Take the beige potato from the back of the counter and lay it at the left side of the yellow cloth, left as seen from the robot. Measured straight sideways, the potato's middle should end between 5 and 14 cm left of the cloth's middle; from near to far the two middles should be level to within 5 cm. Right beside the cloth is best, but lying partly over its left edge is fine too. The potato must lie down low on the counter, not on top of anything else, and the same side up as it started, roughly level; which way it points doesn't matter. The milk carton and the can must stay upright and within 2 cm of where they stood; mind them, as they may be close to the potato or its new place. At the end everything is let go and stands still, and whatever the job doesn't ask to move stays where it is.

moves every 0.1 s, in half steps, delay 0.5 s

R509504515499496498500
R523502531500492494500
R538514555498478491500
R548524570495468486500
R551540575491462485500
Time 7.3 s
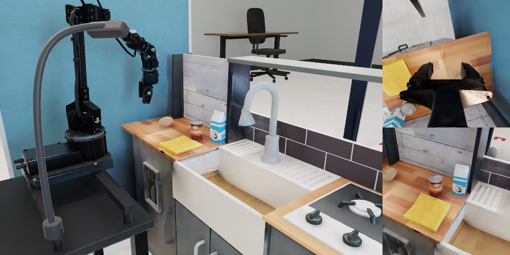C518 R460561510486599507464488593053

R551550575491458485500
R539556559491466487500
R529560542492476490500
R515548522496486493500
R508536510497494495500
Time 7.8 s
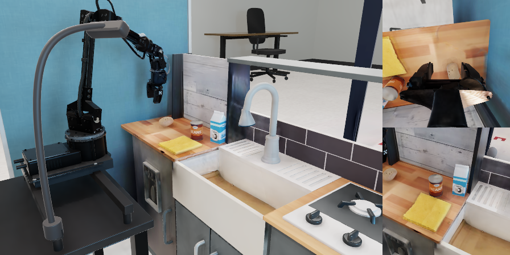C518 R468564522491599506449490585053

R507514506
R505502503
R507494506
R507492506
R505492503
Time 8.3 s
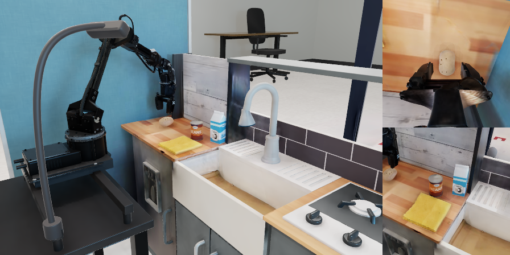C518 R475577532497600499431499572053

R505494503
R503496503
R501496502
hold
hold
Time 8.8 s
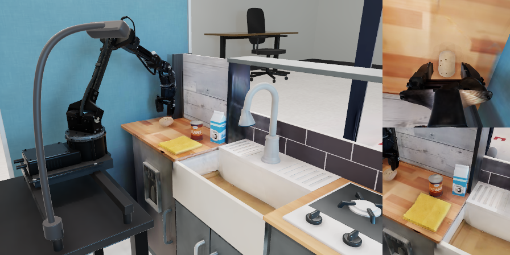C518 R475579533497600499431499572053

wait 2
R499518498
R499536496
R498548493
R495556488
R496546491
R498534493
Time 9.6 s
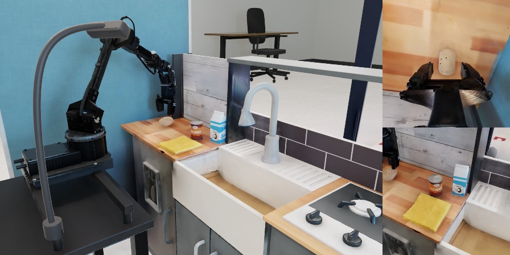C518 R476579534499600500430500571053

R499520496500500502471
R497510495500500502471
R499504496498502501484
R499504496498502501491
R499504496500502502491
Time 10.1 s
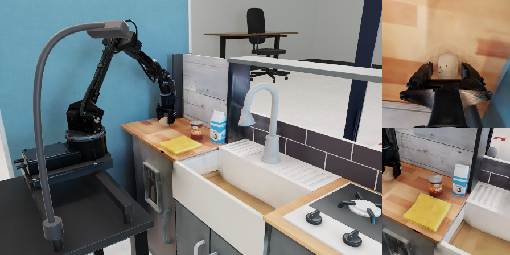C518 R475588533500600501430499571053

R499504496500500502491
R502488500
R502470507
R504452507
R504440507
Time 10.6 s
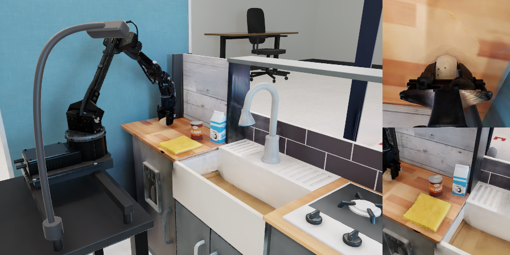C518 R475589533500600501430499571034

R503460505
R505474505
R501488502
R500490500
R500490500
R501490502
R500492500
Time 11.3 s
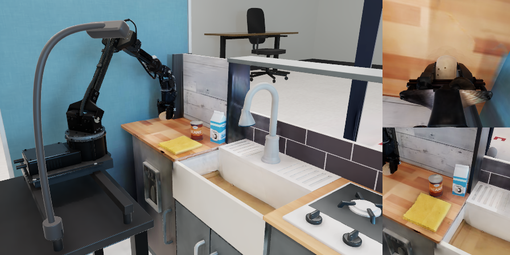C518 R475583533499600498429500571034

R502496500
hold
hold
hold
R501498480
R502496459
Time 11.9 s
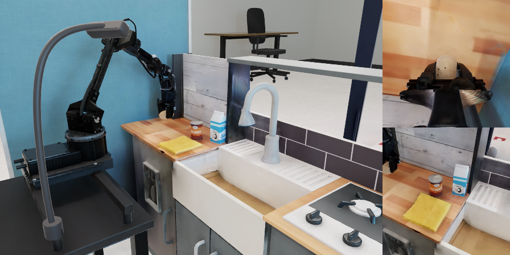C518 R475582533499600499429500571034

R505492429
R513490406
R517494393
R515500392502506499490
R512518410500506498490
R511532433
R506538460
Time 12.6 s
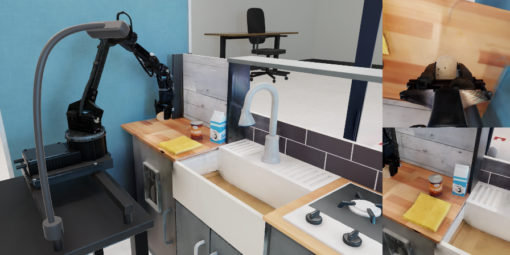C518 R474581523498600497427501569034

R506536477
R505530489
R502526492
R501520494
R501512494
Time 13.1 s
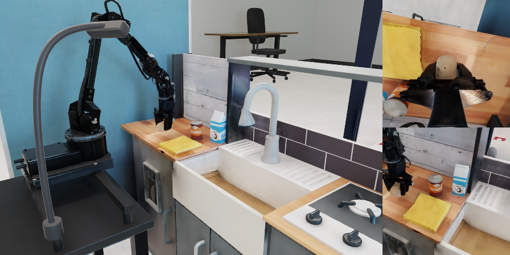C518 R476585503499600498429500570034

R503508495
R503508497
R501508496
R501508496
R503506497
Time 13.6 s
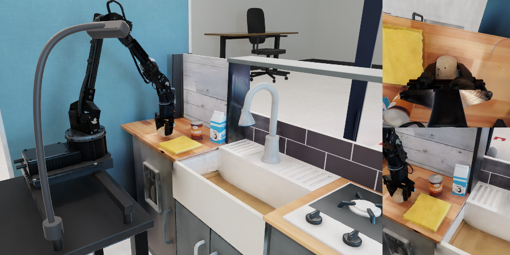C518 R477588501500600500429500571034

R501504496
hold
hold
hold
hold
R502500500500500500521
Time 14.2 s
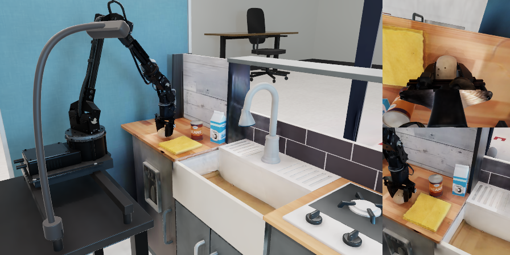C518 R477589501500600500430500571034

R502500500500500500521
R500500502500500500513
hold
hold
hold
hold
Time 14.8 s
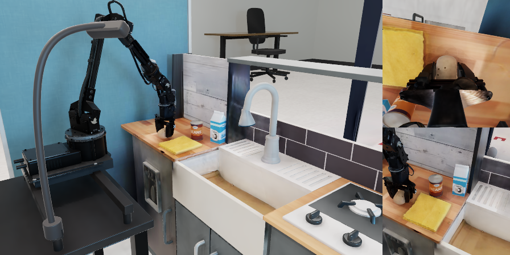C518 R477589501500600500430500571046

R500484502
R501468502
R501444502
R505422505
R506420508
R505430505
R501458502
R501480502
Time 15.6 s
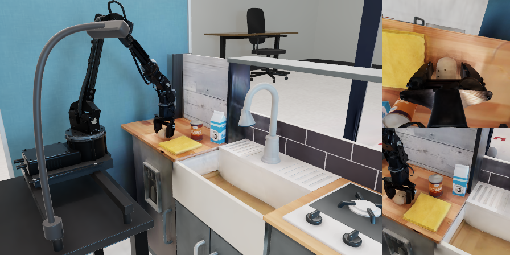C518 R476587500498600497430500571053

R500492500
R498494500
R500494500
R500492500
R500496498
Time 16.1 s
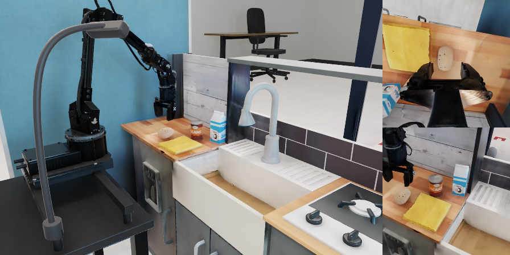C518 R477574501499600499430500571053

R500496500
hold
hold
hold
hold
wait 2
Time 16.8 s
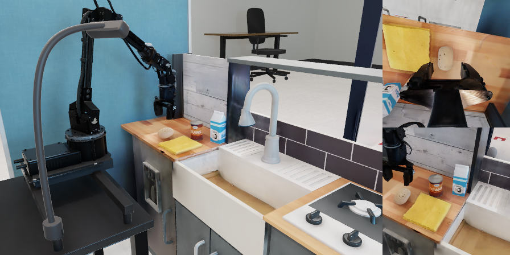C518 R477573501499600498429500571053

hold
hold
hold
hold
hold
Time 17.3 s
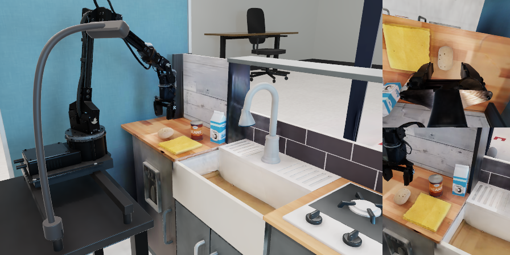C518 R477573501499600499429500571053

hold
hold
hold
hold
hold
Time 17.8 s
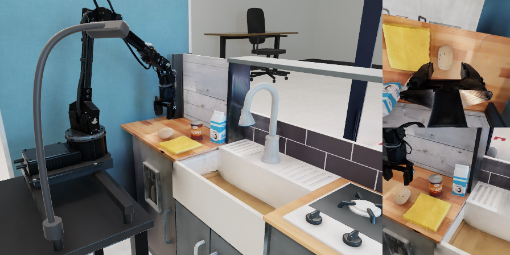C518 R477573501499600499429500571053

done
